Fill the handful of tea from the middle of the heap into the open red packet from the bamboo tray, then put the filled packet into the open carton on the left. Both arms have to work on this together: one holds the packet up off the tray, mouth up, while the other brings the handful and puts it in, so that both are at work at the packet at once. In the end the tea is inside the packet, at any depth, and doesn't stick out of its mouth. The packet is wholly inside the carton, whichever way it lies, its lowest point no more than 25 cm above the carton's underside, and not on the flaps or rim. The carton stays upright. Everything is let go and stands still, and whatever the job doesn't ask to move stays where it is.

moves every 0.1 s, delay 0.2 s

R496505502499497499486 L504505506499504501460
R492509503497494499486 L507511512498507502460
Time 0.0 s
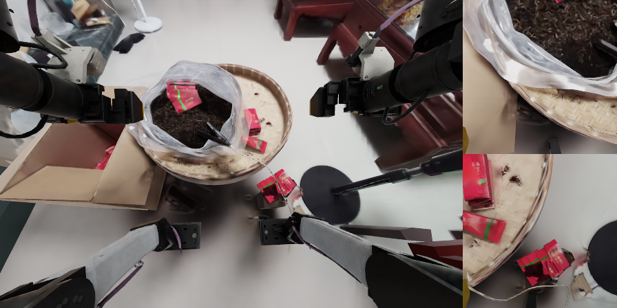C565 R568569316500589545600498503094 L443568307498588548600501503094

R485518506495488497492 L514521524496514505460
R479523510493483496500 L518530533494520507480
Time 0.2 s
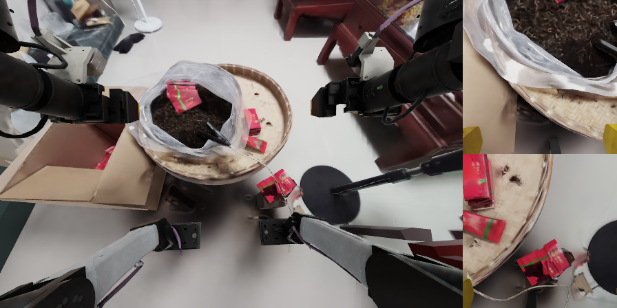C565 R568569316500590545600498503085 L444568307498588548600501502066

R476528513492480496500 L521534539494523508489
R476528515493479495500 L520533541495524509500
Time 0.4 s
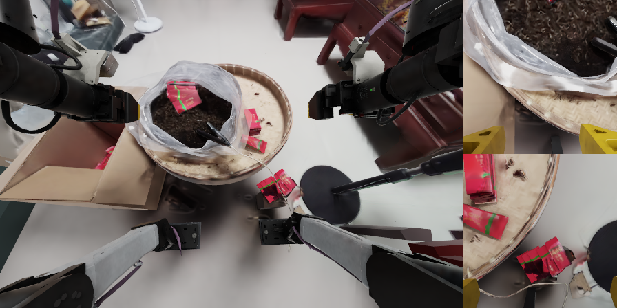C565 R566572316498591541600498509081 L447572310501589546600502495042

R476527515494479495500 L520532541496525509500
R476527514494478495500 L520531540496525509500
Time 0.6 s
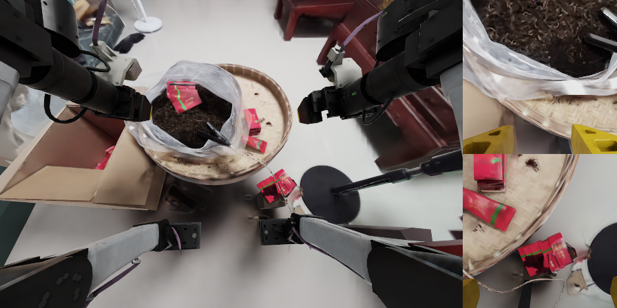C565 R561577318495593536598497520081 L450578316503591541598504483036

R476526515494478495500 L520531540496526509500
R476527515494478495500 L520529541497526509500
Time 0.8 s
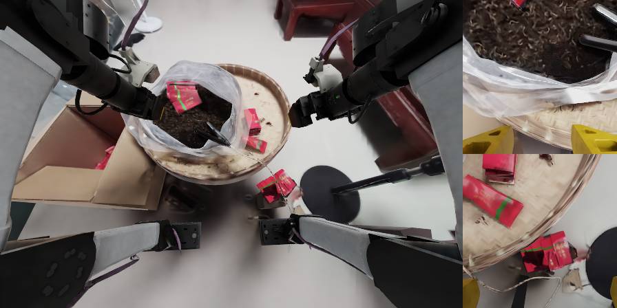C565 R557582319494595531595497530081 L454583321505593537595507470036

R476528514494478495500 L521526542498527509500
R476528513493478495500 L521525542498527509500
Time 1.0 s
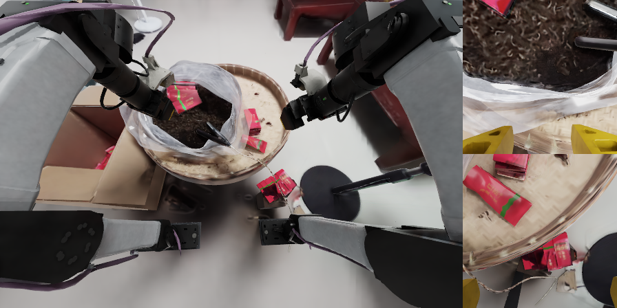C565 R553586321492596526591496541081 L457590326506595532590508458036

R476528513493478495500 L521526541497527509500
R475529513493477495500 L521529540496527509500
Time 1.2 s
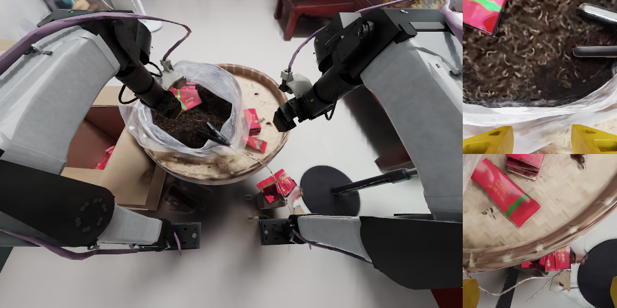C565 R549590322492597521586496551081 L460595332506596528584510447036

R475529513494477496500 L520532537495527509500
R475529513494477496500 L519536535494527508500
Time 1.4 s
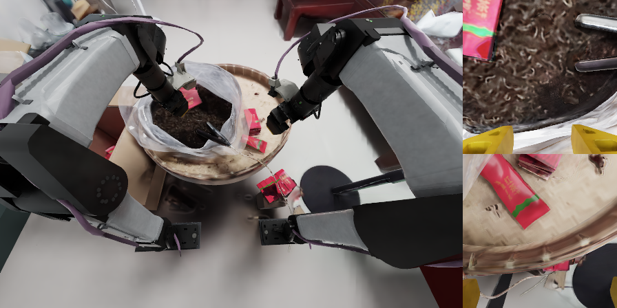C565 R545596323492599515580497560081 L463600339506597525576512436036

R477537513495479496500 L516544529492526508500
R478544513495480497500 L513551524490526507500
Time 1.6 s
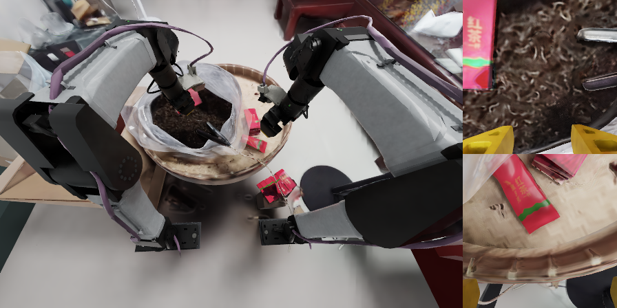C565 R541601324493599509572499569081 L466606345506597522566513426036

R486546509498486498500 L508552514488521506500
R493547505499492499500 L505550509487516505500
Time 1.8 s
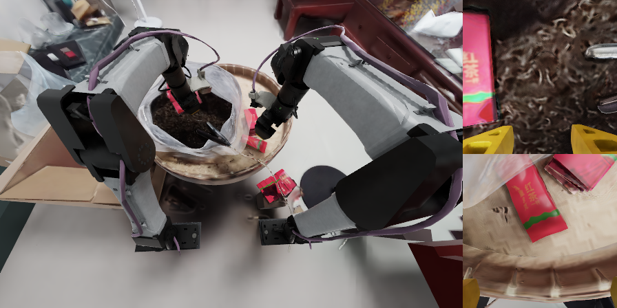C565 R537607326494600505565500576081 L468613351505598519556513418036

R497535503500496499500 L502536502489510504500
R497523506502497500500 L501525497491507502500
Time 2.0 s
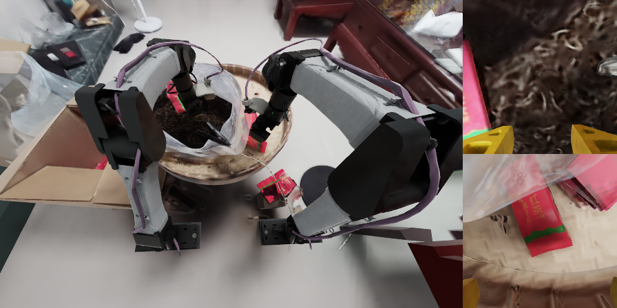C565 R535615326495600502560502580081 L469622354504599513548510413036

R497512507502498500500 L501512493494504501500
R497508503 L501505493495503501500
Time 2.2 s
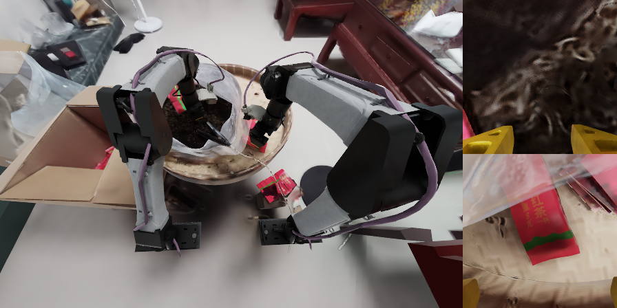C565 R535620326495600501559502581081 L469628356503600509544507410036

R498506501 L501503494496502501500
R498506499 L502503494496502501500
